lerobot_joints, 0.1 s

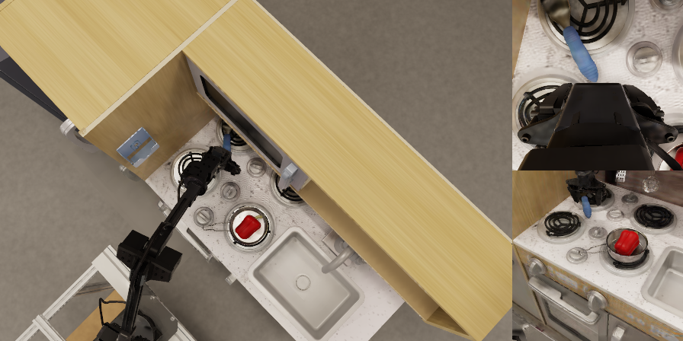R joints 19 40 -8 -1 41 3, 423 142 141, 27 7 -96, 28 -96 1, 50. Camera 308 -80 1285, 13 13 -98, 70 -72 0
{"j1.pos": 18.9, "j2.pos": 39.7, "j3.pos": -8.1, "j4.pos": -1.0, "j5.pos": 41.1, "j6.pos": 3.0, "grip.pos": 98}

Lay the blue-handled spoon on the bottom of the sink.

{"j1.pos": 19.5, "j2.pos": 47.0, "j3.pos": -18.0, "j4.pos": 1.9, "j5.pos": 44.1, "j6.pos": -6.8, "grip.pos": 99}
